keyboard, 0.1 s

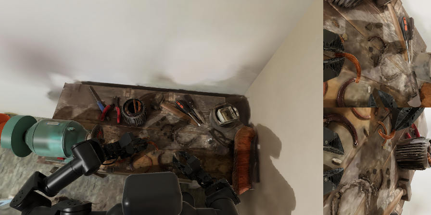R 77 1123 240, -51 58 64, 78 0 62, 28. L -92 1082 291, 63 69 35, 48 1 -88, 8. Camera 1154, 0 91 42, 100 0 0

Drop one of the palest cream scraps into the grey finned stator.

R> a1 f5 w2 L> a13 f2 s5 q5 x8
